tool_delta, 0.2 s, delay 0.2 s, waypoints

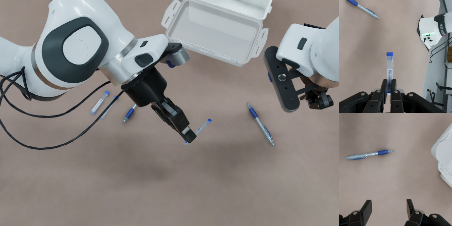R 298 652 386, 10 94 33, -31 -28 91, 61. L 46 656 262, 62 62 -49, 32 -76 -57, 10. Camera 799, 1 90 43, 100 -1 0

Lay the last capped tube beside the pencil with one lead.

R427493520513507508499 L525483508521484518499
